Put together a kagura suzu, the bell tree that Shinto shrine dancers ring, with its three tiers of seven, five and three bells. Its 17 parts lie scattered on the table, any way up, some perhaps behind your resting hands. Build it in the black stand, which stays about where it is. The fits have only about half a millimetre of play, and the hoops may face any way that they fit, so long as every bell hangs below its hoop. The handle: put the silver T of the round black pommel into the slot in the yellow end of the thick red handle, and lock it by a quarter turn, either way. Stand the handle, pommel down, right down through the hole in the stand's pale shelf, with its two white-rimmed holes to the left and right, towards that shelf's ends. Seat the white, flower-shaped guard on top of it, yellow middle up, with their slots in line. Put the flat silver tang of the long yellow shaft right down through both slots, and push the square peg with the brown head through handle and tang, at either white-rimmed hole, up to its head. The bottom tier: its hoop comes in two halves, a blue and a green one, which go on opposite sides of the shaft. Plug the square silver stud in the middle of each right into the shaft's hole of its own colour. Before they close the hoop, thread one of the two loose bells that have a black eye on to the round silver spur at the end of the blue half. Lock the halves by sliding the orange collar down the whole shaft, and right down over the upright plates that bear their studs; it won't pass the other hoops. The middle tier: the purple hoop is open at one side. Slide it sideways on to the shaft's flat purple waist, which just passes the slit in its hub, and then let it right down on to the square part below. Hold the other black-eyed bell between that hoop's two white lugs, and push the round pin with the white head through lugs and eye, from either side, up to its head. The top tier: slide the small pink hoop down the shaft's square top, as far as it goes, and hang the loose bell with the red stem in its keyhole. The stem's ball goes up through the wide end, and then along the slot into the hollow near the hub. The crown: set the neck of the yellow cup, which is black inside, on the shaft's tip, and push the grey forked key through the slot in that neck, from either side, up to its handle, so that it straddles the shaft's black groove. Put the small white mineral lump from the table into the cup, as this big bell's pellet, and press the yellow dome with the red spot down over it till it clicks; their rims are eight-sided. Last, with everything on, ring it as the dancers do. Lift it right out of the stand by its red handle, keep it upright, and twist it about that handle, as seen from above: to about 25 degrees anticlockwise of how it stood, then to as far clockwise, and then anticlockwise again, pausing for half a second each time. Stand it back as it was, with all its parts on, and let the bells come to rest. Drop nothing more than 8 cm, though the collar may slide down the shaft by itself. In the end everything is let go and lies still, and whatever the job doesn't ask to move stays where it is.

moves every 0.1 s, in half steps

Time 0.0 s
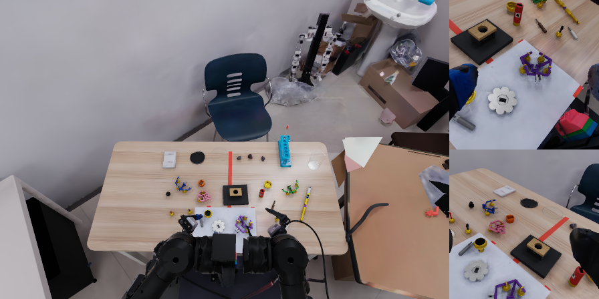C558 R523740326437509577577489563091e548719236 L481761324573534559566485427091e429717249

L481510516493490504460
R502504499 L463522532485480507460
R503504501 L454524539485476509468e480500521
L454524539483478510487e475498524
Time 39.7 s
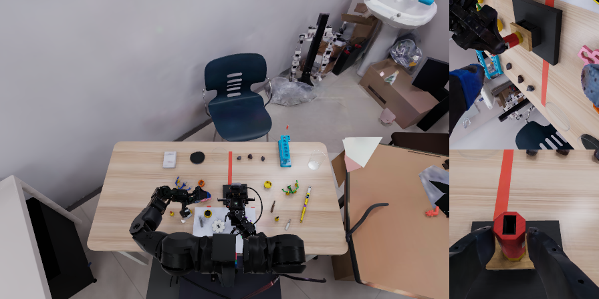C558 R507789378499547588600498503022e537749289 L473783361582556513443581510080e425727306

R499500503500488500490
R505498501502506499490
R503496501503514501490
R504498500500516500490
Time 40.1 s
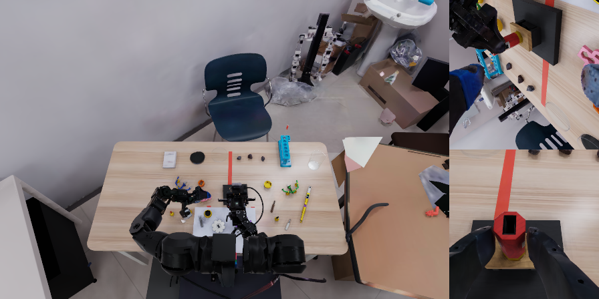C558 R507789378499547588600499501022e538749289 L473783361582556513443581510080e425727306

R499500498500498500490
R496498498500482500490
R499498498500488500490e524500504
R502498499500506500490e503500505
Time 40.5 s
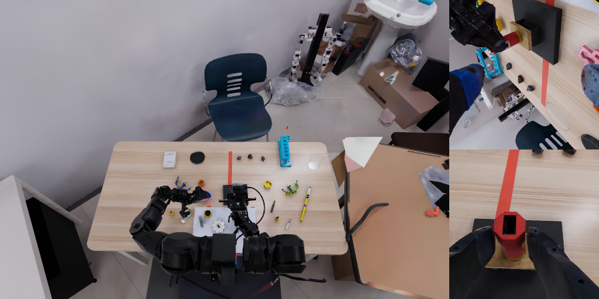C558 R507790377496548588600499505022e540749289 L473783361582556513443581510080e425727306

R499494505502508499490
R502492511
R501494509
R500496504
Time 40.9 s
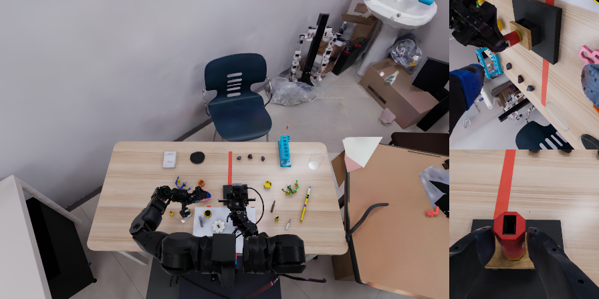C558 R507790377498548588600499503022e539749289 L473783361582556513443581510080e425727306

R500496504
R502496503
R500496504
R502496503
R502496503
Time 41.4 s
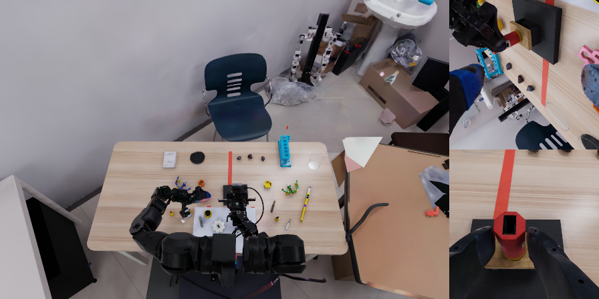C558 R507790377498548588600499503022e539749290 L473783361582556513443581510080e425727306

R502496503
R500496504
R499496503
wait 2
R499504503
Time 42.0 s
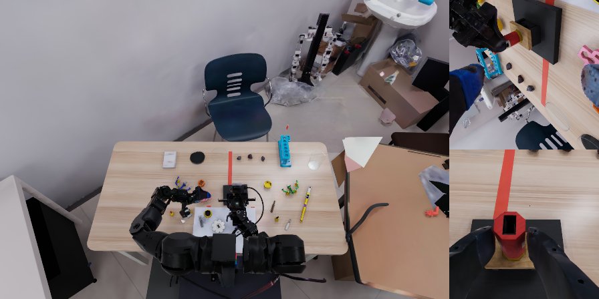C558 R507790377498549587600499503022e539749290 L473783361582556513443581510080e425727306

R499510503503498501490
R498512501
R498514501
R498508501
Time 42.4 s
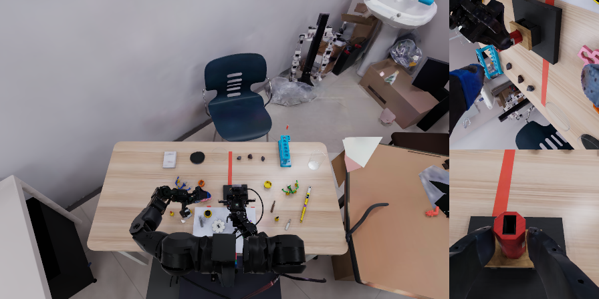C558 R507792377498547588600498503022e538749290 L473783361582556513443581510080e425727306

R498504501
R497502499
hold
hold
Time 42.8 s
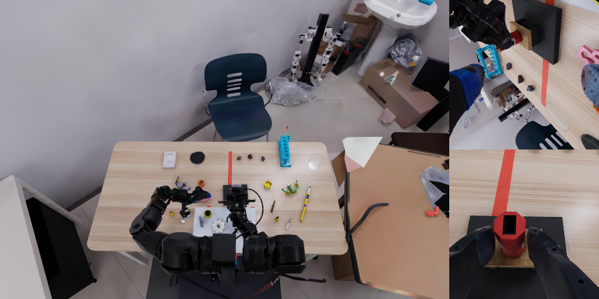C558 R507793377498547588600498503022e538749290 L473783361582556513443581510080e425727306

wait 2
R500500500500500500514
hold
R500500500500500500520
R500500500500500500510
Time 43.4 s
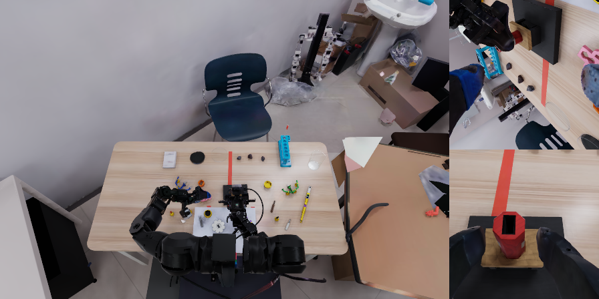C558 R507793377498547588600498503039e538749290 L473783361582556513443581510080e425727306

R500500500499500498505
hold
hold
hold
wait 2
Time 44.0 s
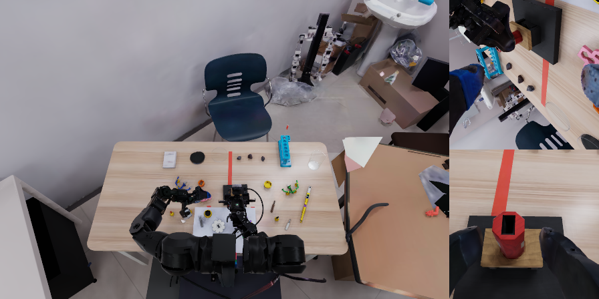C558 R508793378498547588600498503042e538749290 L473783361582556513443581510080e425727306

hold
hold
R503490475 L502500496496490498507
R502478450 L504500495494480494507
R508480451500500500538 L506504487491478493500
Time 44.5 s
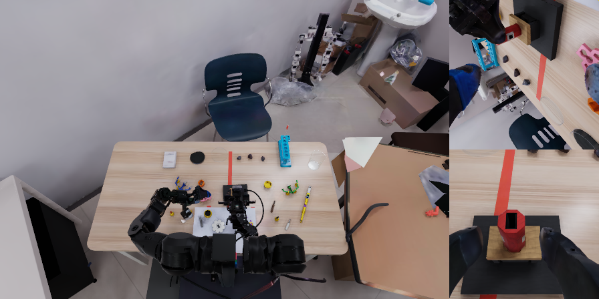C558 R508789374499547588600499502048e540749286 L473783362581555519444583503086e424727304

R518492464497500499538 L508506486491478493500
R541480475498500501525 L509504488491478493500
R560472476498500504506 L510504485491478493500
R564472475e541490452 L509504488491480493500
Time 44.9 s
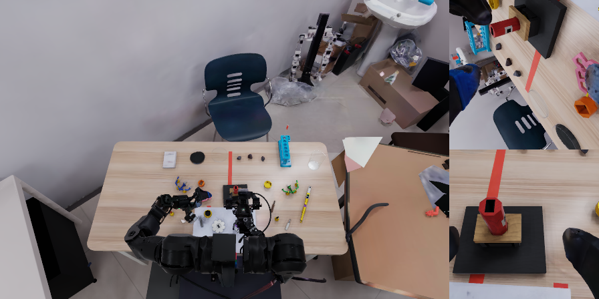C558 R515785369498548588600500503079e547749280 L474784360580553530448585490087e422727299

R544482483e520494463 L510506485491474493500
R525492487499500503500 L510506485489468493500
R516498492 L512508477486468492500
R516498495 L513506478486466492500
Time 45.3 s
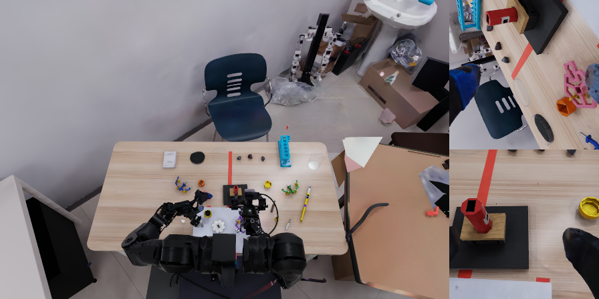C558 R520782367497548588600501502079e550748276 L475785357573552544456586473087e420727293

R535494500498500501500 L514506477484466493500
R557490506497500502500 L517506478484466493500
R576494522498502501500e524494497 L515504482485472495500
R572500531e517496509 L513504483486478497500
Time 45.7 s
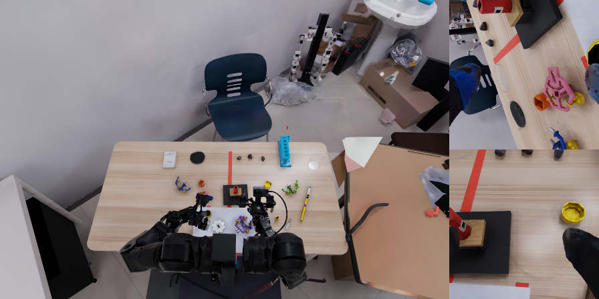C558 R529781370496549587600504503079e554747276 L476786354564555554467583455087e420727288

R573504536499504503500 L511504487489480497500
R552506525 L509502488493486497500
R550504533500502500500 L511504487492486498500
R551512539 L509504488488482500500
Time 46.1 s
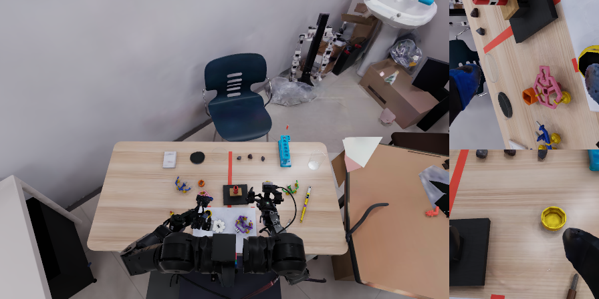C558 R538783375495550586600507502079e556746279 L477787352557558558473580447087e420728286

R568512548500502500500 L513504483486480499500
R547506532 L511502487492488498500
R546508533500500500500 L511502487490488499500
R546514542 L509506488488482503500
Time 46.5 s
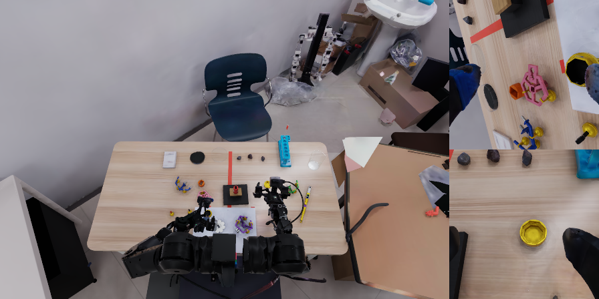C558 R547786383494551586600508502079e558746286 L478788350549563560478576438087e421729284

R564516552498502501500 L516504484485480502500
R545508536 L511502487490488499500
R525500515 L512502486485488502500
R508500502 L511508479477480509500
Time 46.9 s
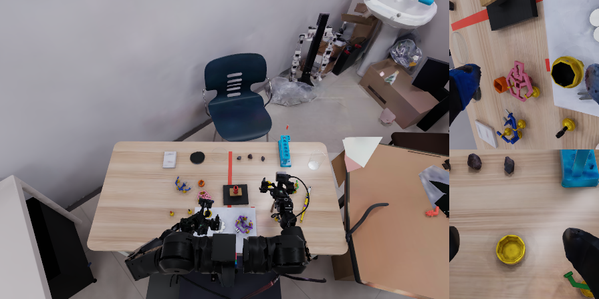C558 R553787388494552585600509501079e559745292 L479790348539571559484568429087e424732283

R506500499 L522504478473482509500
R506500499 L520504479470486513500
R506498499 L515502486473492514500
R506498499 L515496493478496511500
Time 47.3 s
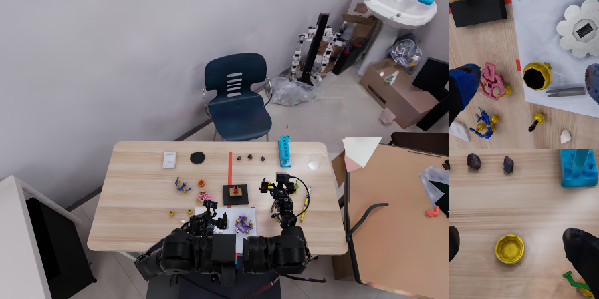C558 R553787388495552585600509501079e560745292 L481792343526585545485550415087e430737283

R504500500 L507498496486498508500
L508498498491500505500e498498532
L505500497490500506500e492494537
L502500499489502509500
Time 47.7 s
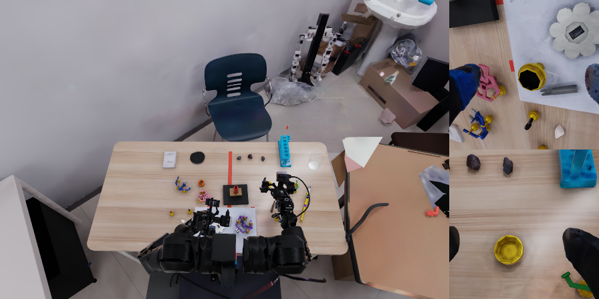C558 R554787388495551586600509501079e560745292 L482791342522590538484542411087e431738289

L505504490480500514500
L511508484471500517500
L515506486469502519500e520496576
L508506490471502522500
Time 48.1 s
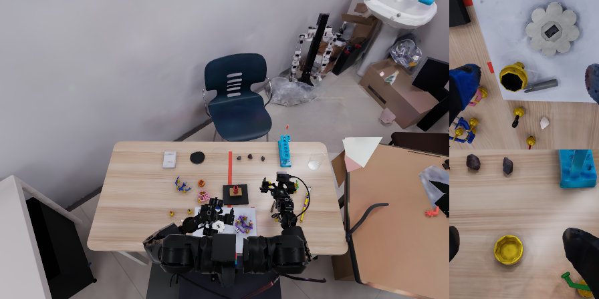C558 R554787388495551586600509501079e560745292 L484792338510598519481520404087e435739299

L507510489471502522500
L510514485470502520500
L505516492482502513500
L503516498493502504500e505488527
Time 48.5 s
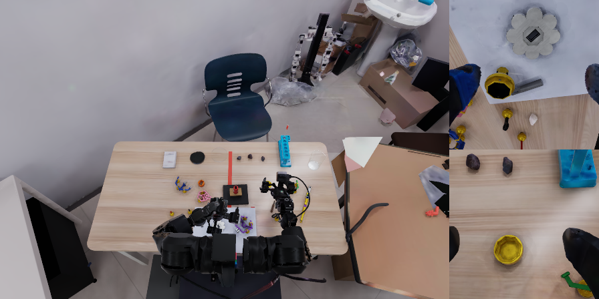C558 R554787388495551586600509501079e560745292 L486795336500600503479503402087e441739307

L501518497e495484522
L498516501
L497516499
L500516500
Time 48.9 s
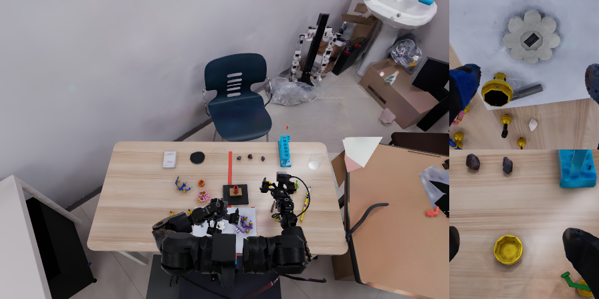C558 R554787388495551586600509501079e560745292 L485798336499600502478502402087e440737310

L501518497e496486521
L501516497e496482524
L498506504
L498502504
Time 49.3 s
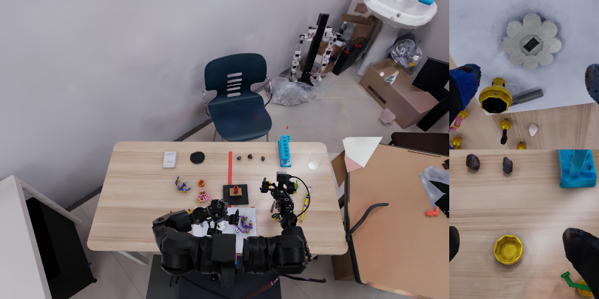C558 R554787388495551586600509501079e560745292 L485800336499600502478502403087e440735312

hold
hold
hold
hold
L500502500
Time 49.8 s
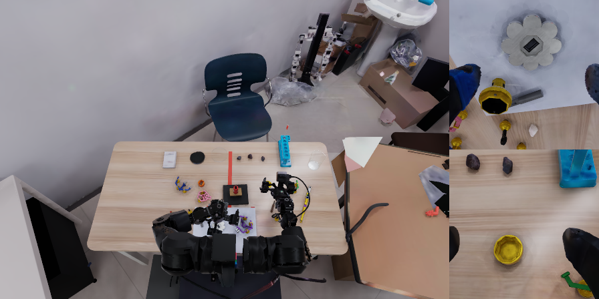C558 R554787388495551586600509501079e560745292 L486800336499600502478502402087e440735312

L502504499
L501504497
L502504499
L502512499
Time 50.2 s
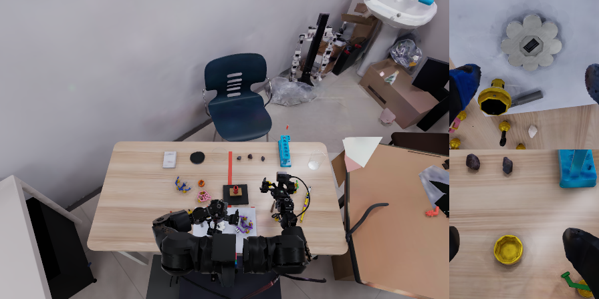C558 R554787388495551586600509501079e560745292 L485801336499600502479502402087e440735312

L499522498
L500530496
L501530495
L501528490
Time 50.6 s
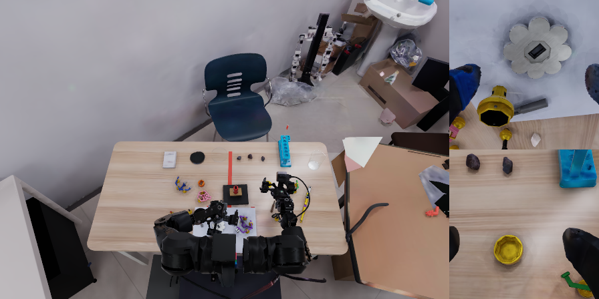C558 R554787388495551586600509501079e560745292 L485806337499600503479503402087e441736312

L500518493
L501516495
L504516495
L503518493
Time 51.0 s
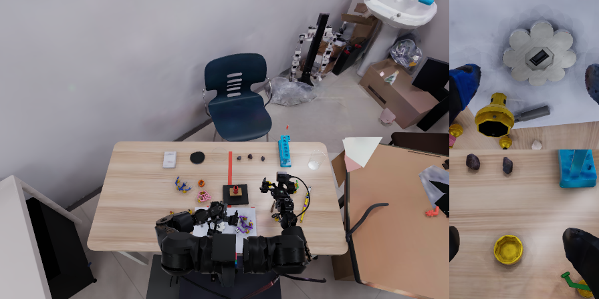C558 R554787388495551586600509501079e560745292 L485808337499600503479503402087e442737312

L502518492498500501500
L500518493
L503514493
L501508495500500500460
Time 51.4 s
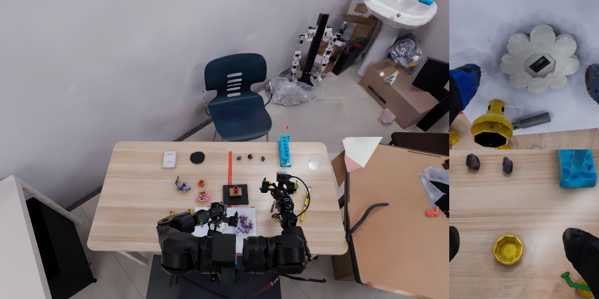C558 R554787388495551586600509501079e560745292 L484811337499600503479503402080e443737312

L503504493500500500460
L503504493497500499460
L503502493497500499460
L503502493500500500460
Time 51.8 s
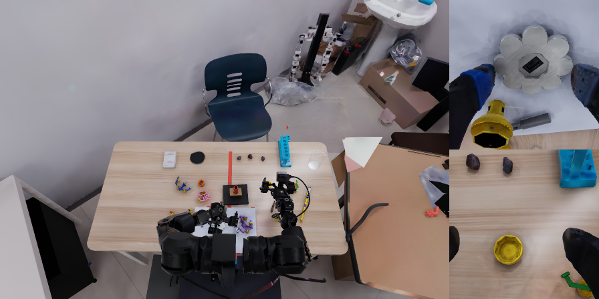C558 R554787388495551586600509501079e560745292 L484811337498600503479503402063e443737312

L503502493500500500460
L503502493
L503502493
L503502493
L503502493
L503502493
L503502493
L503502493
L503502493
L503502493
L503502493
L503502493
L503502493
L503502493
L502484496
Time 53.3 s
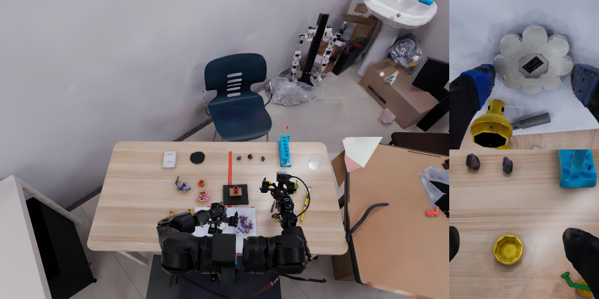C558 R554787388495551586600509501079e560745292 L485811337498600503480503402063e443737312

L501464497
L502452503
L499450510
L507450515507498484490
